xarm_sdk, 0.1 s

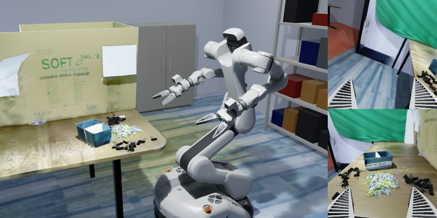R 219 -255 168, 94 2 -35, 2 -100 1, 119. L 212 266 156, 93 2 -37, 14 -94 30, 119. Base. Camera 1106 1468 816, -45 -83 -34, -88 47 0
right.set_servo_cartesian([218.7, -254.7, 168.4, 178.3, -69.5, 3.0])
right.set_gripper_position(842)
left.set_servo_cartesian([212.3, 266.1, 156.2, 140.9, -61.1, 44.1])
left.set_gripper_position(843)
base.move(0.0, 0.0, 0.0)

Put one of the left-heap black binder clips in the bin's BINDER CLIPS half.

right.set_servo_cartesian([218.6, -254.7, 168.1, 178.3, -69.4, 2.9])
right.set_gripper_position(841)
left.set_servo_cartesian([212.3, 266.0, 156.0, 140.9, -61.1, 44.1])
base.move(9.8, 3.8, 0.4)
